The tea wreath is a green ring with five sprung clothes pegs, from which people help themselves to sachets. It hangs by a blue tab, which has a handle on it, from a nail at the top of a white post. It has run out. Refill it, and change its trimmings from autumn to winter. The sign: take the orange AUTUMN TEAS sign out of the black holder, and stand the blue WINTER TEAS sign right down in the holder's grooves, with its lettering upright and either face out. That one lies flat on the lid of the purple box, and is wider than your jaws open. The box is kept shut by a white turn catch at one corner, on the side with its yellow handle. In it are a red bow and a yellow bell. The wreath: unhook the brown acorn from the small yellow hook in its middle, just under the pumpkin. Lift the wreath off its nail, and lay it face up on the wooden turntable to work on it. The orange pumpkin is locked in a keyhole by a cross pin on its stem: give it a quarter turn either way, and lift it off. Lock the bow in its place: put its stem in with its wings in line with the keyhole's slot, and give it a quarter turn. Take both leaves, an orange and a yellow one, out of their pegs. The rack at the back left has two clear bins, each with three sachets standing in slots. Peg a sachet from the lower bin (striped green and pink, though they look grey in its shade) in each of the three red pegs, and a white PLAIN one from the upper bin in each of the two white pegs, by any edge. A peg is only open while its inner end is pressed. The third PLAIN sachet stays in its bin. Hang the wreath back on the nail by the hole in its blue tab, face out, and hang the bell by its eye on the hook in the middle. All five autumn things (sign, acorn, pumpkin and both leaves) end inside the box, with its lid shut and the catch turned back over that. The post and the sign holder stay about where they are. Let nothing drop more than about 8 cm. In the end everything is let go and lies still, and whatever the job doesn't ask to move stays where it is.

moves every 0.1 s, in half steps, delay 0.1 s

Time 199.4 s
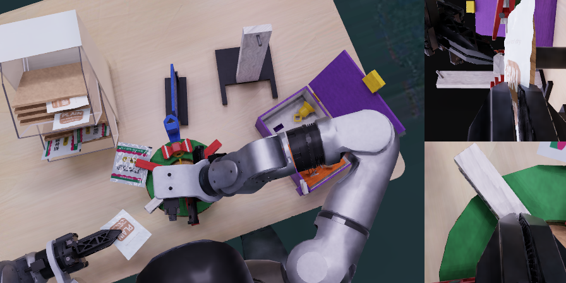C579 R485711268431572499490491599000e551660283 L465715256592502540498600499002e428684206

R509516495496500495500
R509514495496500495500
R509514495496500495500
R509514495496500495500
R509514495496500495500
R509514495496500495500
R509514495496500495500
R509514495496500495500
R510514493496500495500 L504500505
R510514493496500495500 L507500510
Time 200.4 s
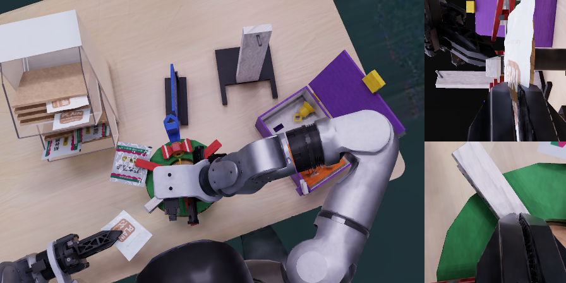C579 R485711268430572500490491599000e551661283 L466715255592502540498600499002e427684206

R509514495496500495500 L509500512
R509514495498500493500 L510498513
R509514495498500493500 L512498514
R510514493496500495500 L512498514
R509514495496500495500 L512498514
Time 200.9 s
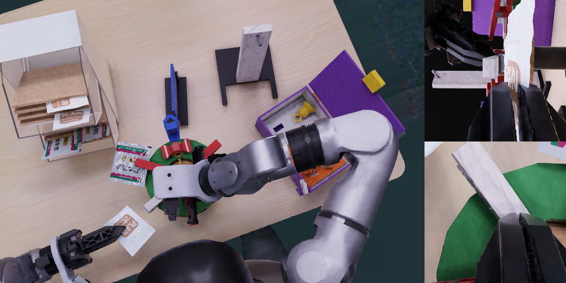C579 R484711268430572500490491599000e551661283 L467715257592503540497600498002e428685207

R509514495498500493500 L512498514
R511514496498500493500 L513496515
R510514493498498493500 L513496515
R512514494496498495500 L515496517
R511514496498500493500 L515494517
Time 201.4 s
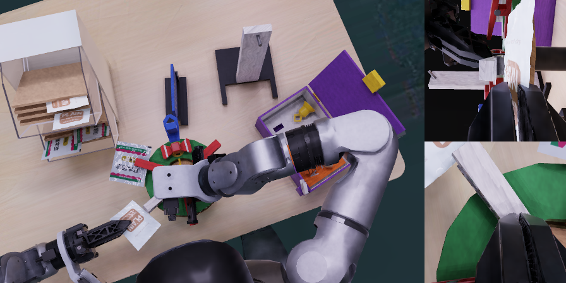C579 R484711268430572500491491599000e551661283 L469716260592504540497600498002e428686208

R512514494498500493500 L515494517
R512514494498500493500 L515494517
R512514494498500493500 L515494517
R512514494498500493500 L510494513
R512514494498500493500 L505494506
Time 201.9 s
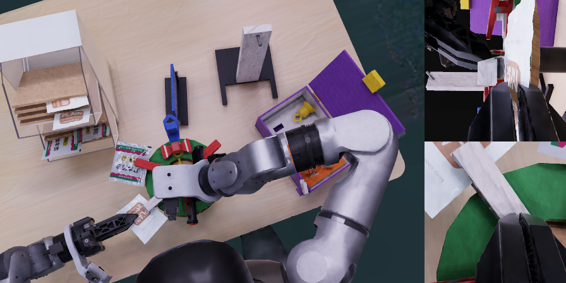C579 R484711268430572500491491599000e551661283 L472716262592504540497600498002e429688209

R512514494498498493500 L504494505
R512514494498498493500 L502494504
R510514493498498493500 L502496504
R509514495496500495500 L502494504
R509512495 L502494504
R511512496 L502496504
R511514496498500493500 L502496504
R511514496 L502496504
R511514496498500493500 L502496504
R509512495 L502496504
R509512495 L500496503
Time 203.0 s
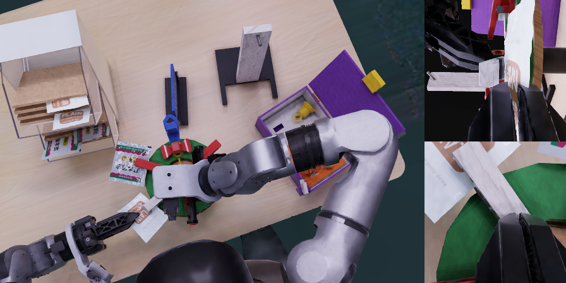C579 R484711268430572500491491599000e551661283 L472715263592503540498600498002e429688210

R509512495
R509512495
R509512495
R509512495 L502502501
R509512495 L503504502
R508490499 L502504501
R508466503
